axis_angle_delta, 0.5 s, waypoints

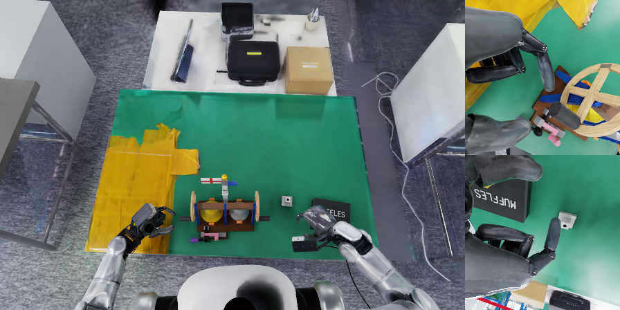R 315 -260 144, 3 25 -97, 90 42 13, 45, tips 77 128 72, 41 142 146, 26 99 68, 2 107 71, -20 113 68. L 354 225 141, -6 -98 -20, -100 4 9, 38, tips 53 -122 95, 5 -135 149, -8 -97 68, -29 -99 69, -49 -98 67. Camera 79 14 1326, 41 -2 -91, -3 -100 1

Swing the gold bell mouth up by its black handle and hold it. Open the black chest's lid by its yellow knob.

right position: 2.4 -14.0 -3.1; rotation: -0.04 0.22 -0.97 31.5; gripper: 4.4
left position: 0.5 0.3 0.2; rotation: 0.16 -0.35 0.92 0.8; gripper: 4.3; thumb: 0.0 0.0 0.0; index: 0.0 0.1 0.0
